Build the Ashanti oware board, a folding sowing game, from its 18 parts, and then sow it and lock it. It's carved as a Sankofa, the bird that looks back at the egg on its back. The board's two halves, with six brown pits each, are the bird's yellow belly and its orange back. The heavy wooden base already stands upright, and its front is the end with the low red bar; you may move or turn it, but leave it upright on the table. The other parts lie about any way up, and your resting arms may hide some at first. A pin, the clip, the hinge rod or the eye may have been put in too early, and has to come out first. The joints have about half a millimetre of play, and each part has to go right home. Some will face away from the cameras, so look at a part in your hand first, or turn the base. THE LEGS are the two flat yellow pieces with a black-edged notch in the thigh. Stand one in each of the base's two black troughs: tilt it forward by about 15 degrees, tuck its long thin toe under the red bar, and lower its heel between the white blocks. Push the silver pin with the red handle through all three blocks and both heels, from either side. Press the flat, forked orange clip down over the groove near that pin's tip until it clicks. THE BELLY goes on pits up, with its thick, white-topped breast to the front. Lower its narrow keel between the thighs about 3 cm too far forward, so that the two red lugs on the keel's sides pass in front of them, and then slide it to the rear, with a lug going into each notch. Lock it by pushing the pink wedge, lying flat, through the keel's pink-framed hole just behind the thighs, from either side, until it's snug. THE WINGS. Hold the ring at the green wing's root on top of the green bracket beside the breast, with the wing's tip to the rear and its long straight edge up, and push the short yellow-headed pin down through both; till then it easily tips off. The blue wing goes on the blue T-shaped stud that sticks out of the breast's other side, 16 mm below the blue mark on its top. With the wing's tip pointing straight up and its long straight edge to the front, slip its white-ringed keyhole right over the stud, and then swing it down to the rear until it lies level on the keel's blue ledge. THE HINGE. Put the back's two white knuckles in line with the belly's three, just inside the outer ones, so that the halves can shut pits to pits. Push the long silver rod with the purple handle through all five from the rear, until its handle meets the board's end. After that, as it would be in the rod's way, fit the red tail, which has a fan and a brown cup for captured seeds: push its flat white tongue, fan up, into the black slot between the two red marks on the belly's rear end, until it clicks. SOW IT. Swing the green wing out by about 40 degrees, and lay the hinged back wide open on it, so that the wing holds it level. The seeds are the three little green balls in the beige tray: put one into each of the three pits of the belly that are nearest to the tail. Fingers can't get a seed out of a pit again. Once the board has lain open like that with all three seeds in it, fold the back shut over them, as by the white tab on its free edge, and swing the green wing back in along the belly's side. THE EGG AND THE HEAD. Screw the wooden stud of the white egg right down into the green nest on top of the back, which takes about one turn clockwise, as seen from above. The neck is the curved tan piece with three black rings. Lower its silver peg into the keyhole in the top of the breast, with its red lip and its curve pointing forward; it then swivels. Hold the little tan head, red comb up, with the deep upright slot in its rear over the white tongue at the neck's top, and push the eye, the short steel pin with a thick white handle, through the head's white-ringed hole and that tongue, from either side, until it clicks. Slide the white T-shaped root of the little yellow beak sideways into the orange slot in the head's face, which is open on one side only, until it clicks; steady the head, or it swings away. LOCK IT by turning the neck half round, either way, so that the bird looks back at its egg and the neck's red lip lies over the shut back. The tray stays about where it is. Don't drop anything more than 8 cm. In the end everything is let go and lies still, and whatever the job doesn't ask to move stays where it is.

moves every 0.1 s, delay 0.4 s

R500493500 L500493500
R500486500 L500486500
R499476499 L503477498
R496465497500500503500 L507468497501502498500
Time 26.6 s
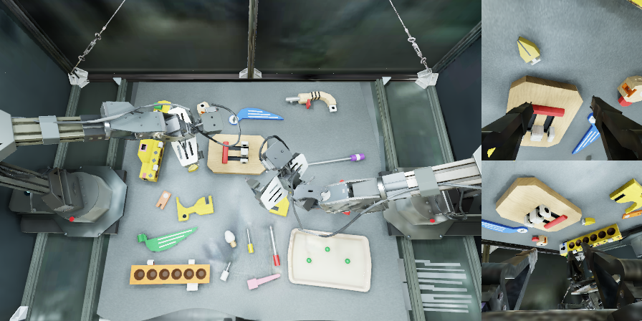C571 R509678305440563549431489428061 L469690327525595519472489595060

R498456489501498502500 L512461486501506497500
R501451480502496500500 L515458476501509497500
R508448466502492497500 L516456461500513497500
R514448456502489495500 L515454454500515497500
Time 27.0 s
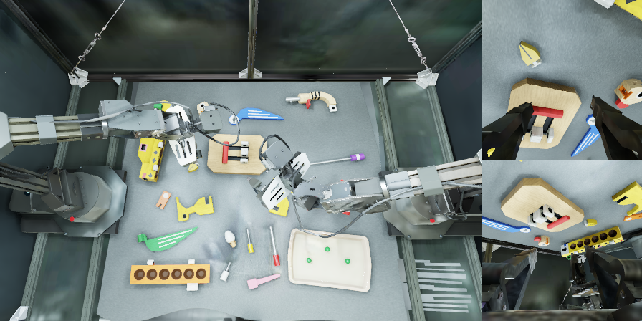C571 R510675305442565549431492428061 L467686327522596518471489595060

R521452451501487493500 L511454448499516497500
R525455449500485492500 L506455445499517497500
R525463455498486493500 L502460450499516497500
R523470461498486494500 L499465456499514497500
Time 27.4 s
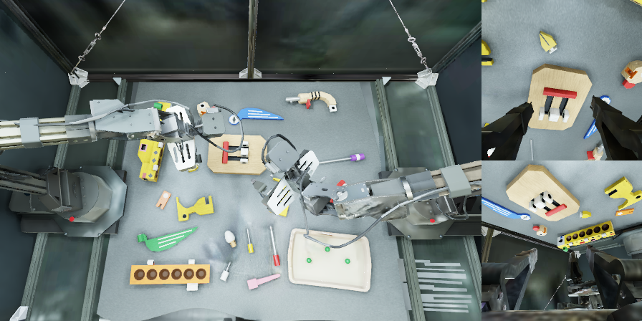C571 R515659295443568547438502421061 L471673314525596514484490598060

R522475467498487494500 L498468461499513497500
R513480477498492497500 L499477475500509497500
R513482478498492498500 L497477474500509497500
R516482476498489497500 L494475470499510498500
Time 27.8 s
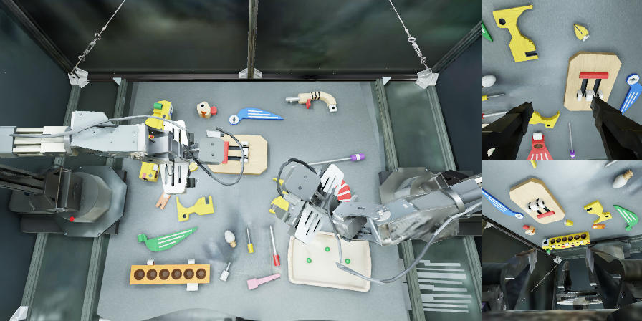C571 R523650282444574538452509413061 L471663299527596509499491600060

R520480472498487496500 L491472464499512498500
R513483479498491498500 L495478474499509497500
R514485480498491498500 L492479475499509497500
R517484478498489497500 L489477472498510498500
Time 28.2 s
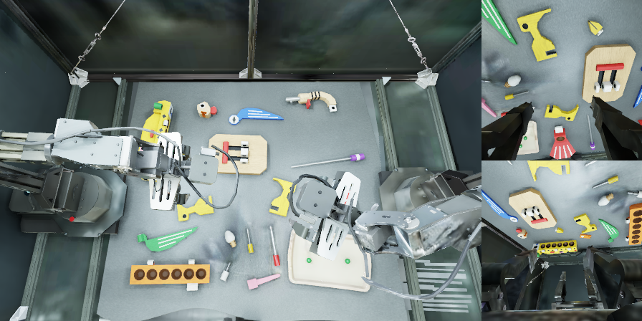C571 R531646274447579530465512407061 L469656288528596505511492599060

R521482475498486496500 L485473465498513498500
R513485480498490498500 L490479474498509498500
R514486482498490498500 L487480476499509498500
R517486481498489497500 L483479475499510498500
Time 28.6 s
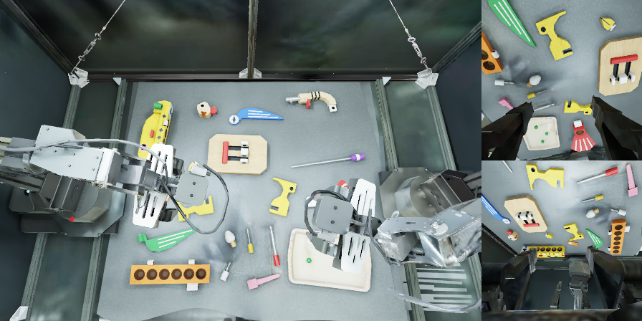C571 R537643269448582525475513404061 L465652281528596501520493598060

R521485477498486496500 L478475469498514498500
R514487482498490498500 L485480477498510498500
R515488484498490498500 L483481480498510498500
R518487484498489498500 L478480478498511498500
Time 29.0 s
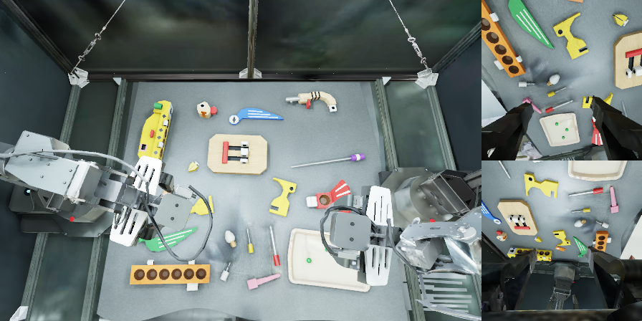C571 R543641263451585518489514402061 L460646272528596497531494595060

R522486480498486497500 L472477473498514498500
R515488484498490499500 L481483480498511499500
R515489485497490498500 L479484483498511499500
R518488485498488497500 L474483483498512499500
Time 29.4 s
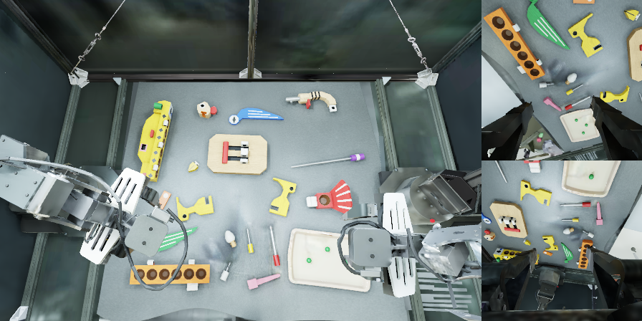C571 R550638259454588511502514401061 L453641265527596493543495590060

R523487483498485497500 L467480479498515499500
R527487482498483496500 L463482480498517500500
R530488481497482496500 L462484483498517500500
R523489484497486497500 L470487488498513500500
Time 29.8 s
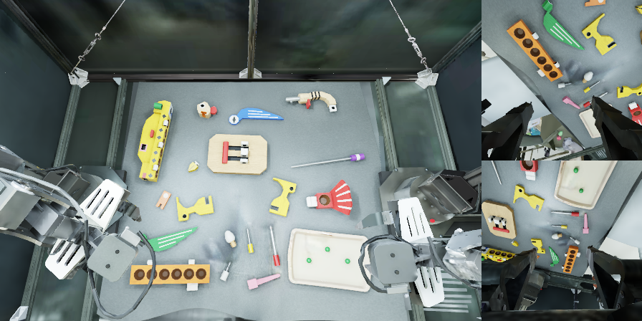C571 R557636255458590505516513402061 L444637259525596488554496584060

R526489485497484497500 L471490490498512499500
R531489485498481496500 L470493493498513499500
R536490485498478495500 L472502494499513500500
R537491486498477495500 L478511497500510501500
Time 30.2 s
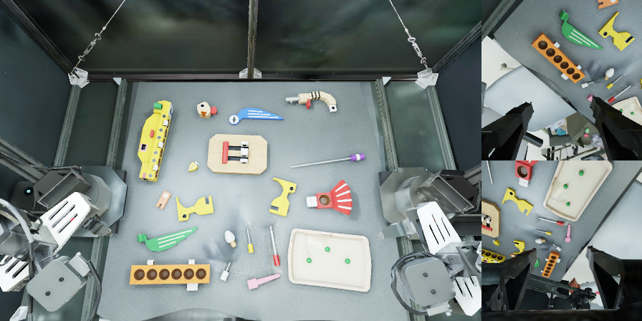C571 R568633250464593495538510408061 L431633253521596482570498572060

R523492490498485497500 L488510498500505501500
R521495491498486497500 L495506498
R521496492498486497500 L498502497
R519496492498488498500 L499501497
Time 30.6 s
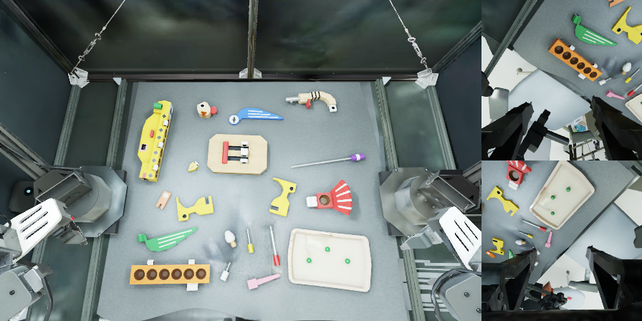C571 R578631247471595487557507418061 L423633252519596478578499563060

R517500493498489498500 L500500497
R515503494499490498500 L500500498
R514504495499491498500 L500501498
R511502495499493498500
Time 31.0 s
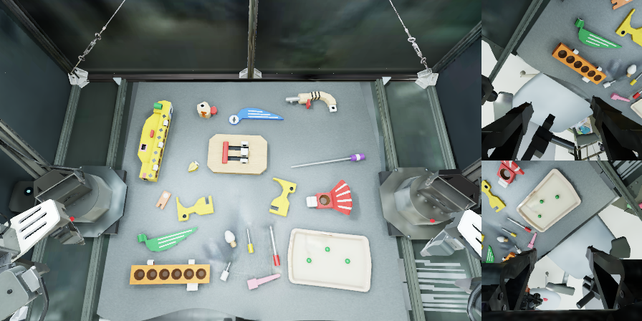C571 R585630246475595482569504428061 L422634252519596478578499562060

R508504495500494498500
R506506495500495498500
R506507495500495499500
R506507495499495499500
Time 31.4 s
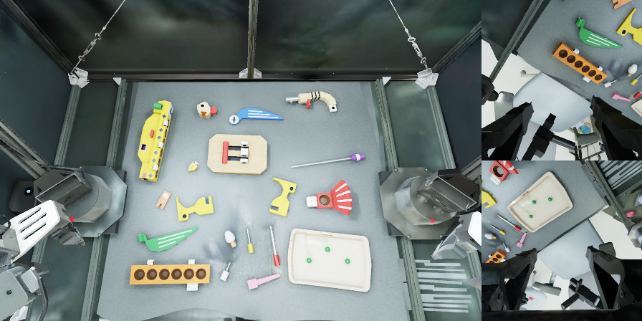C571 R590630246478595479576503434061 L422634252519595477578499562060

R506507495499495499500
R504505495499497499500
R503503494
R502502494
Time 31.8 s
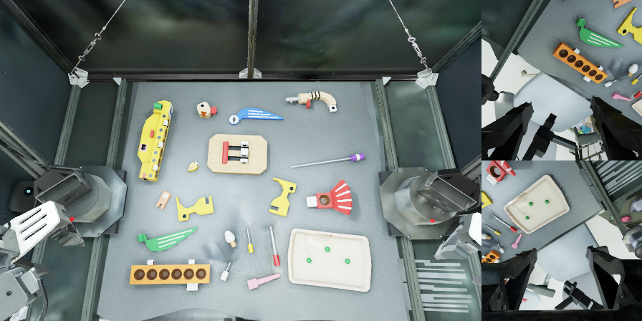C571 R592632246480596478578502438061 L422634252519596477579499562060

R501501494
R500501495
R500501495
R500501496
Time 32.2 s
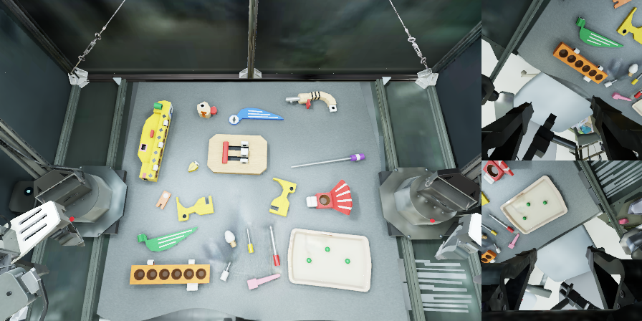C571 R593633246481596477580502439061 L422634252519596477579499562060

R500501496
R500500498
hold
hold
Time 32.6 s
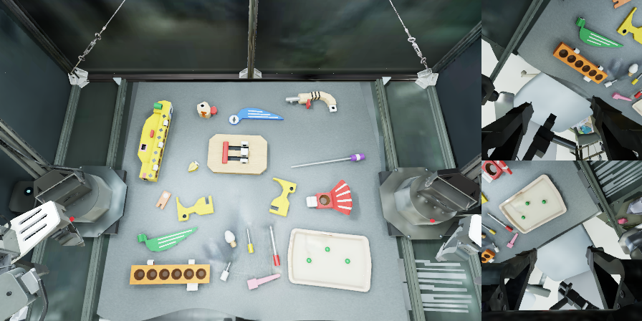C571 R593633246481595477580501440061 L422634252519596477579499562060

hold
L502494500500498500500
L504488500500496501500
L510486499500492501500
L515486498499488502500
L522489498499484502479
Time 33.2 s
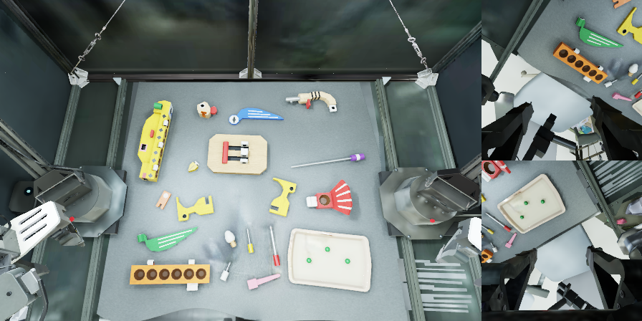C571 R593633245482596477580501440061 L422634252519596478579499562060

L526490498499481503479
L530492498499479503487
L532495499499478503500
L534497501498478502500
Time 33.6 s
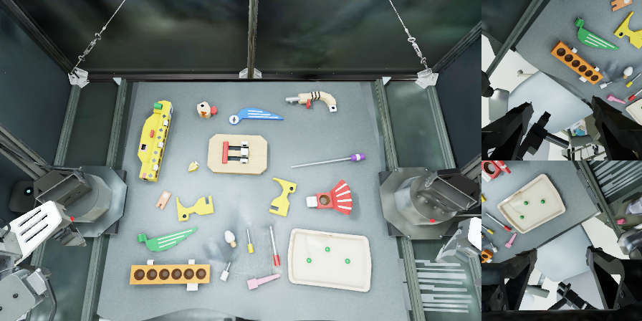C571 R593633245482596477580501440061 L427631251518596481570501572047

L535499502498478502500
L537500504498477502500
L537501505498477502500
L537503508498477502500
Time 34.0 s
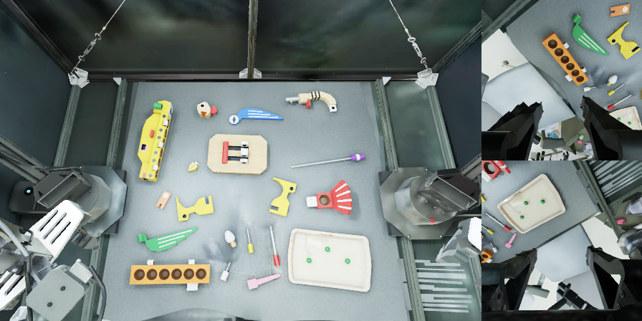C571 R593633245482596477580501440061 L436631250518597486552503585039

L537504509498477502500
L538505511498477502500
L538506513498478501500
L537507516498478501500
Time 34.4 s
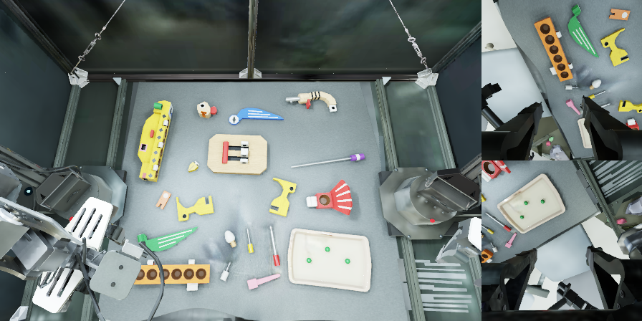C571 R593633245482596477580501440061 L448633252517598490527505596039

L537507517498478501500
L536508520498477501500
L535509521499477501500
L524503515499485499500
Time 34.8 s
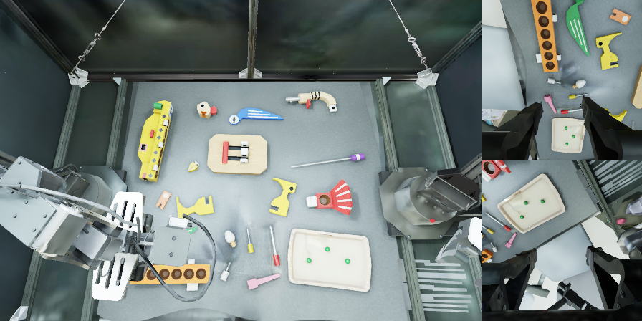C571 R593633245482595477580501440061 L461638256515599494501506600039

L523503516499486499500
L526506519499483499500
L522503518499485499500
L522504521499485499500
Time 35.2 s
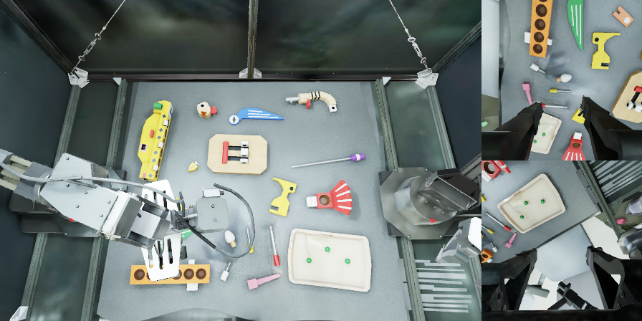C571 R593633245482596477580501440061 L472644262512599497475506597039

L524507523499483499500
L520504520499486499500
L520505521499486499500
L521506522499485499500
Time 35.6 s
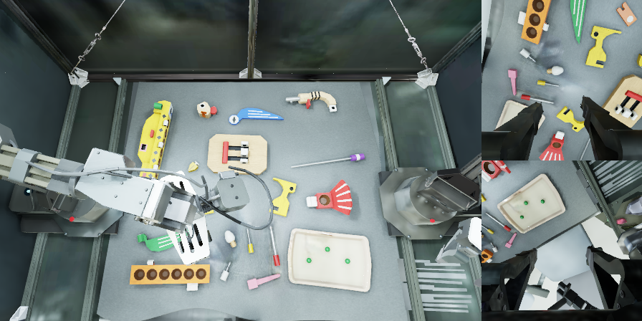C571 R593633245482596477580501440061 L480649268510599498458506591039

L516503518499488498500
L514502518499489498500
L513500517499489498500
L512500515499490498500
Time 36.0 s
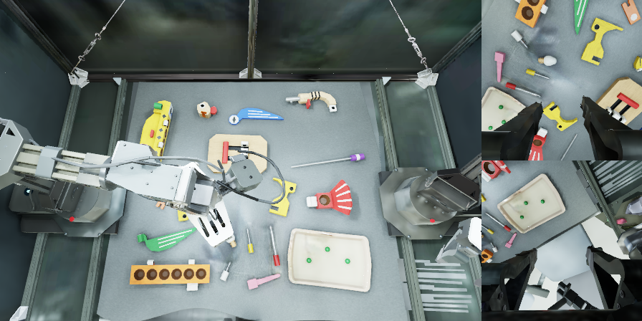C571 R593633245482596477580501440061 L486653274509600499446505584039

L510498515500491498500
L509497513500493498500
L508497512500493498500
L507495509500494497500
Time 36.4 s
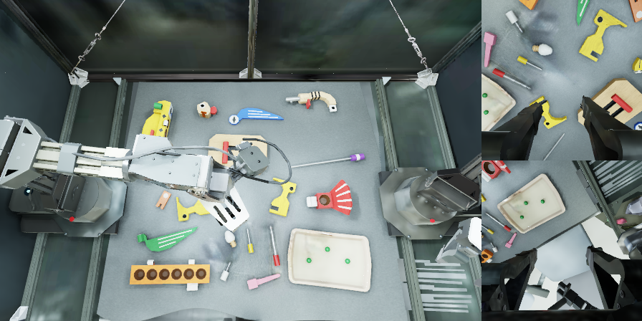C571 R593633245482596477580501440061 L489657279507600500436505577039

L506494508500495498500
L505493509500496498500
L505493510500495498500
L505493509500495497500
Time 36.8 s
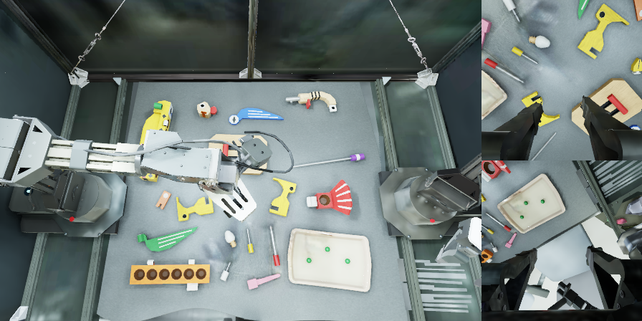C571 R593633245482596477580501440061 L492659282507600500431504572039

L506494509500495497500
L504492507500496497500
L503491506500497497500
L502490504500498497500
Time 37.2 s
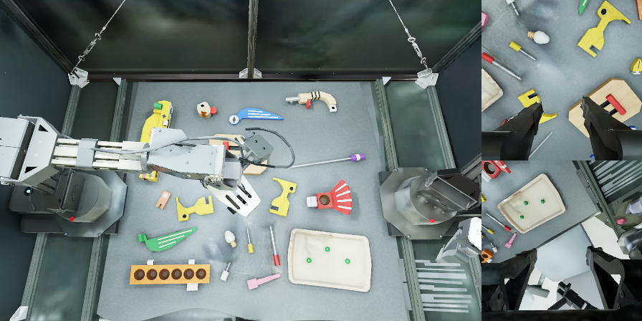C571 R593633245482596477580501440061 L493661284506600500429504570039

L502490504500498497500
L502491504500498497500
L502490503500498497500
L502491503
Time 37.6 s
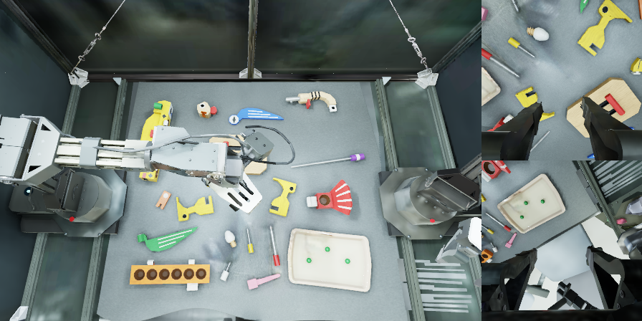C571 R593633245482596477580501440061 L493661285506600500427504569039

L500492502
L500493501
L499495500
L500498501
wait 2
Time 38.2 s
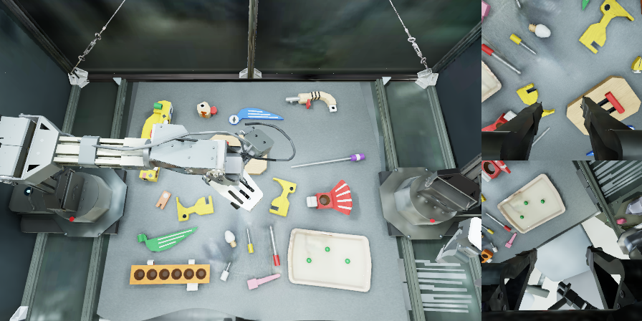C571 R593633245482596477580501440061 L494660285508600500427506568039

hold
L501502503500498501500
L503504505500497501500
L506509511500494501500
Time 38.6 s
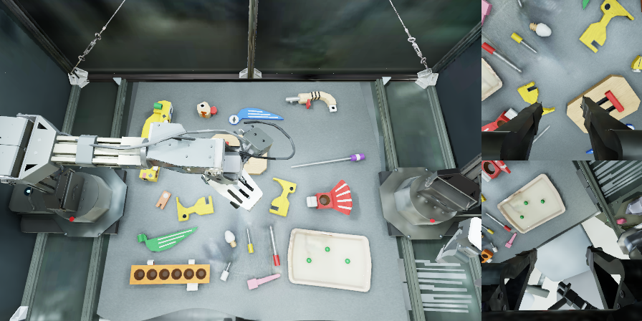C571 R593633245482596477580501440061 L494659285508600500426506567039

L508515514500492502500
L511522522500489503500
L513526527499486503500
L514529531499485503500
L513530533499484503500
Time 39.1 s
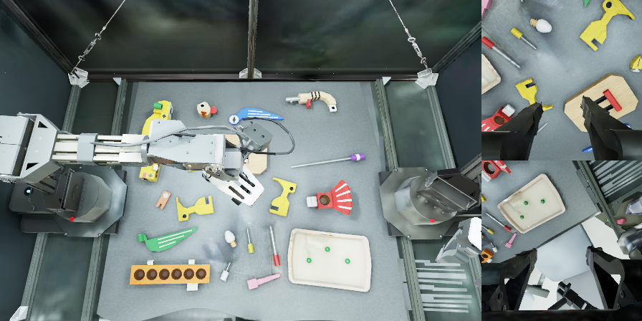C571 R593633245482596477580501440061 L496660289508600501421506561039

L511528528499486503500
L509529527499486503500
L508530528499486503500
L508531529499486503500
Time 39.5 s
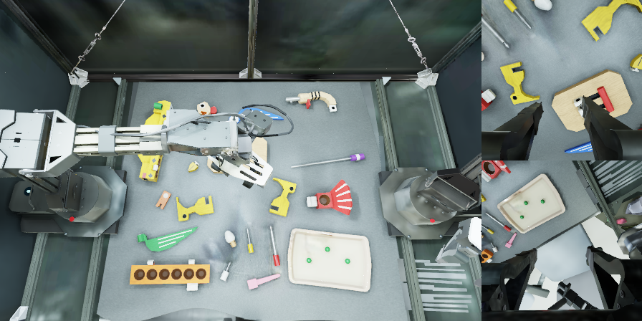C571 R593633245482596477580501440061 L499667299506600501412505547039

L506532530499486503500
L504533530499486503500
L502530527499488503500
L502532526500488502500
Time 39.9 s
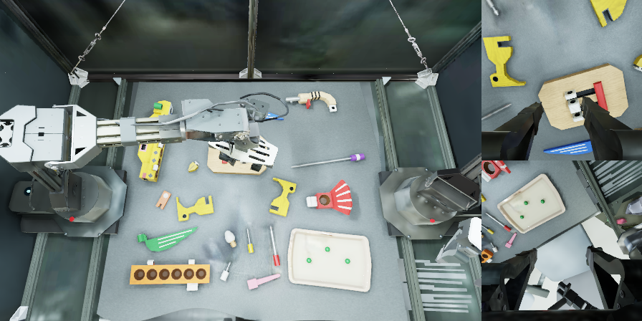C571 R593633245482596477580501440061 L502676309504600501405503531039

L501534525500488502500
L499526517499492502500
L497526513499494503500
L496529511499494503500
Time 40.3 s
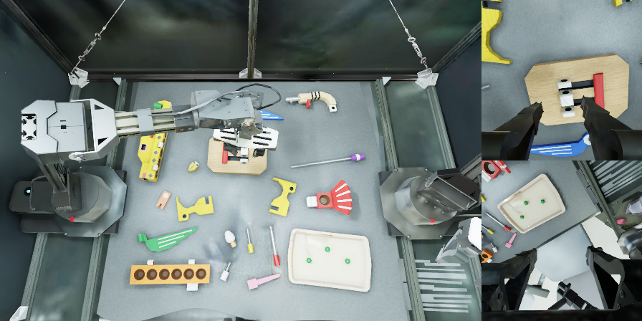C571 R593633245482596477580501440061 L503684319502600501401501514039

L496532506499496503500
L496531503499498502500
L495529500
L495527497
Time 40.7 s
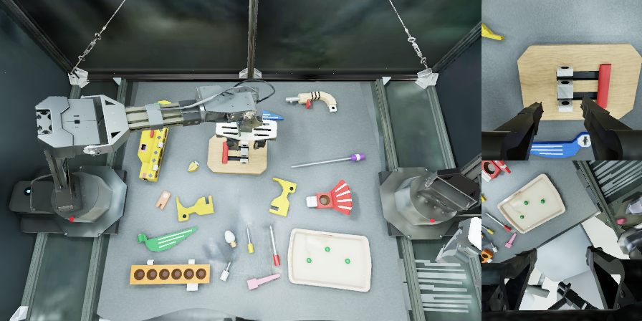C571 R593633245482596477580501440061 L504691325501600501400501505039

L495521498
L494518497499500503500
L494516498499500503500
L494515498
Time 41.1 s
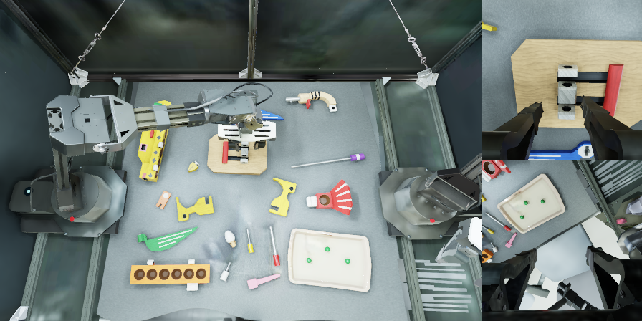C571 R593633245482596477580501440061 L504698327502600501400502503039

L494516498
L494516498
L494517498
L494516498
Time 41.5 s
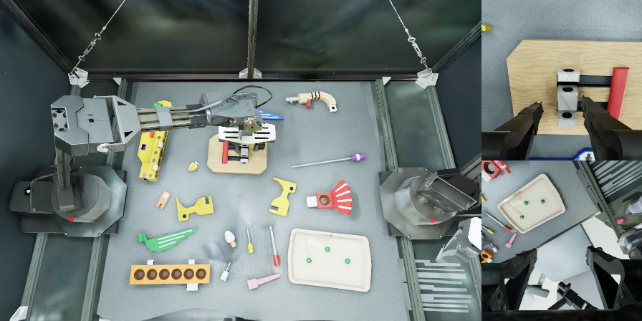C571 R593633245482596477580501440061 L504701327502600501400501503039

L494516498
L493514498
L493512498
L493509498
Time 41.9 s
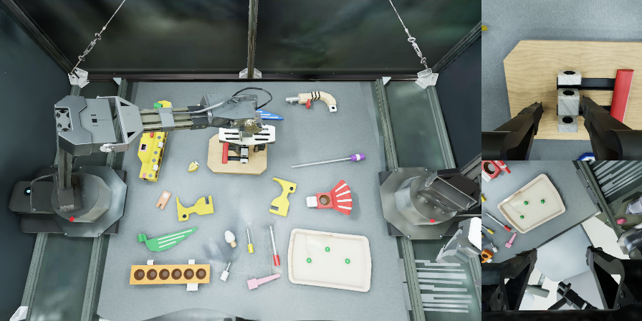C571 R593633245482595477580501440061 L505703327502600501400501503039

L493509498
L493509498
L495507498
L496507499
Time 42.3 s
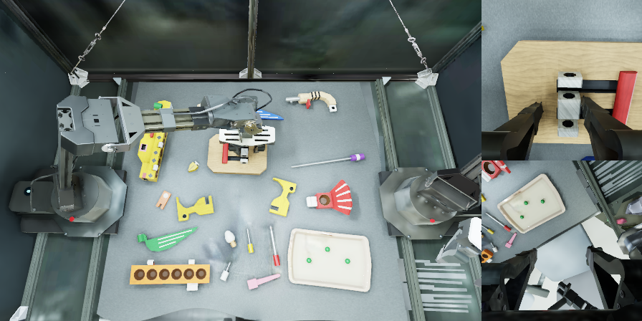C571 R593633245482595477580501440061 L505704327501600501400501503039

L496507499
L496507499
L496507498
L496507499
L496507499
L496507499
L496507498
L496507498
L496507499
L496504499
L496502499
L496500499
L496497498
L496498499
L499498499
L499498500
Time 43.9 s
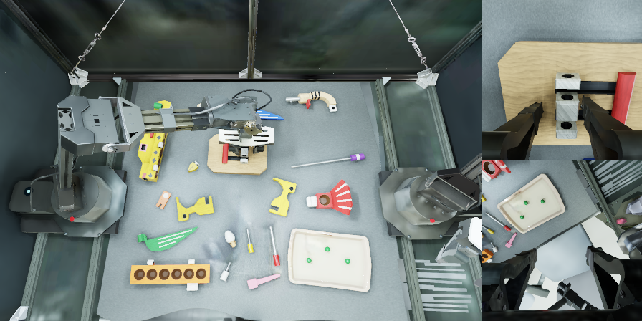C571 R593633245482595477580501440061 L504705326501600501400501503039

L499498500
L499498500
hold
hold
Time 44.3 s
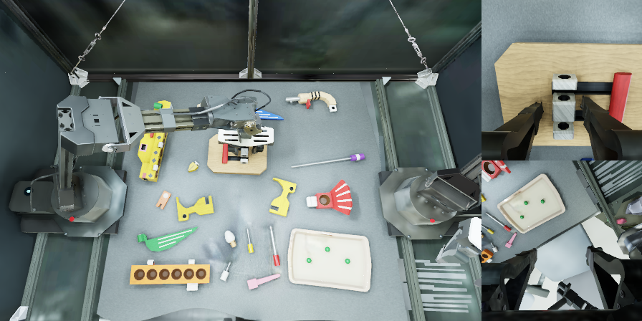C571 R593633245482595477580501440061 L503705326499600501400499503039

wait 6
L501499499500500499461
L501499499500500499461
L500499500500500500475
L500500499500500500479
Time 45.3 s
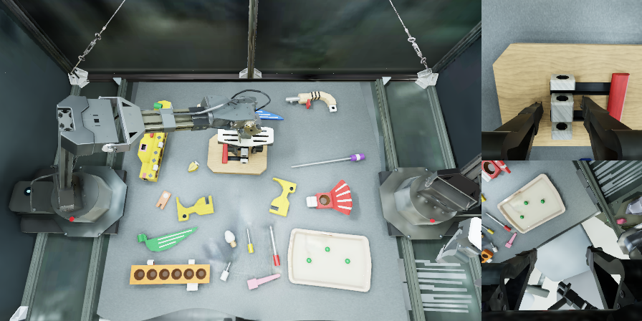C571 R593633245482595477580501440061 L503705326499600500400499503039

L501499499500500500478
L500499500500500500478
L500494500
L500490500
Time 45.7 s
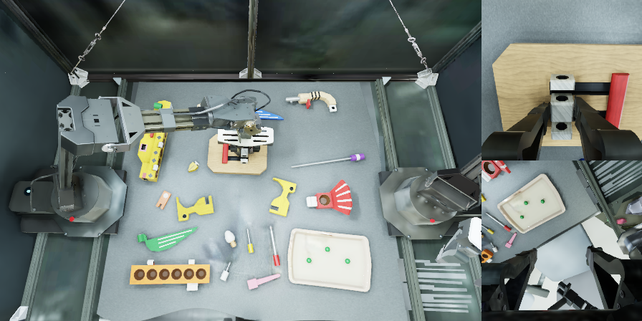C571 R593633245482595477580501440061 L503705326499600500400499503022

L501484500
L501479500
L504475501
L507471502501500496490
L509472502502500495490
L509475502502500494490
L509478502502500495490
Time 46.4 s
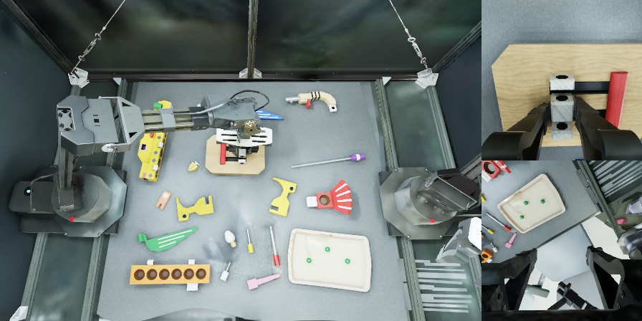C571 R593633245482595477580501440061 L501704325494600499400494503022

L509479502502500495490
L508480502502500495490
L509480502502500495490
L508483502501500496490
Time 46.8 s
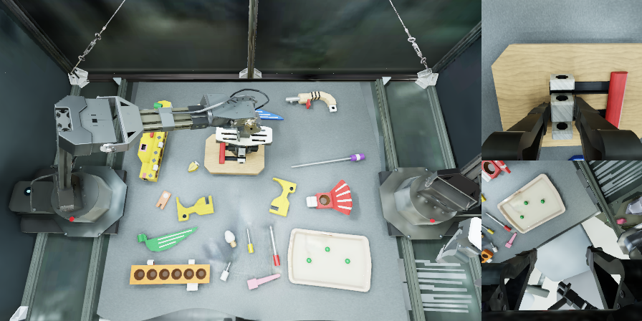C571 R593633245482595477580501440061 L501702325495600499400495503022

L505489501
L502496500
hold
hold
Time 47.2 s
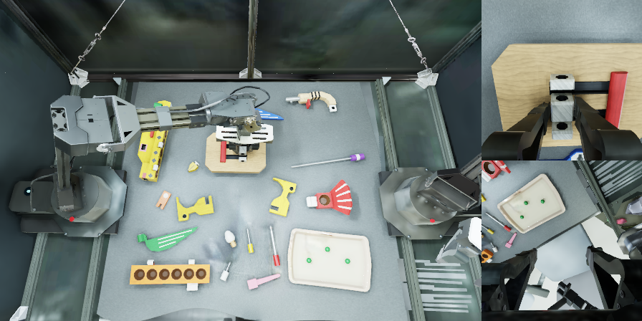C571 R593633245482595477580501440061 L502698326498600500400498502022

hold
L501493500
L501486499500502500490
L501477498500506500490
L502472494500510500490
L502473488500514500490
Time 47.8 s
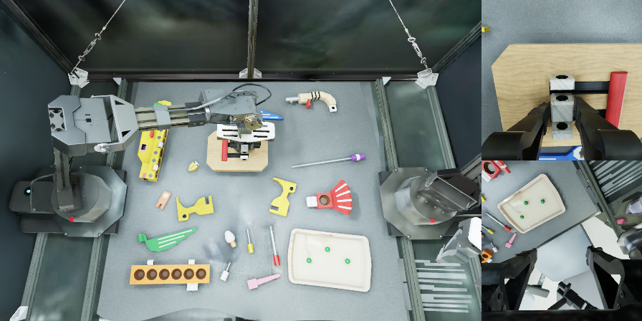C571 R593633245482595477580501440061 L503697326498600500400498502022

L502475484500518500490
L501480480500521500490
L501483480500522500490
L501488480500523500490
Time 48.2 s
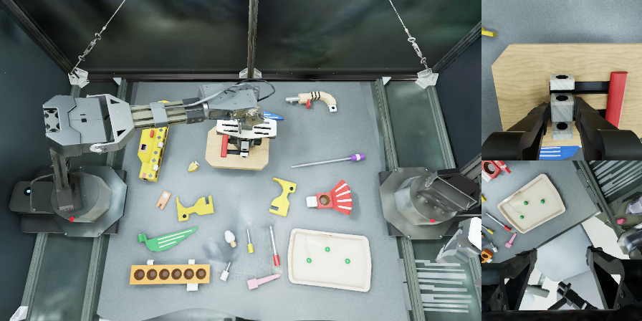C571 R593633245482595477580501440061 L503689325498600500401498512022

L500491482500523500490
L500494482500523500490
L501495483501522500490
L500498482501522500490
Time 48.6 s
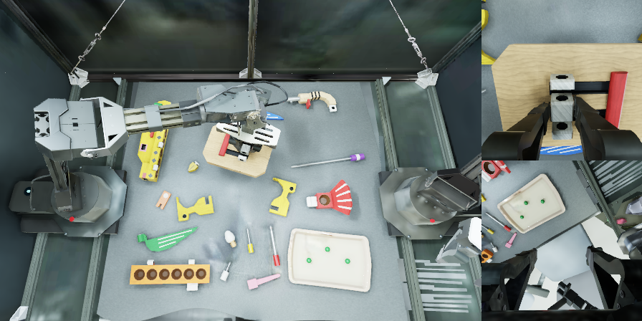C571 R593633245482595477580501440061 L503682319498600500407498538022

L499501483501523500490
L498504483500523500490
L496507483500523501490
L496510483501523502490
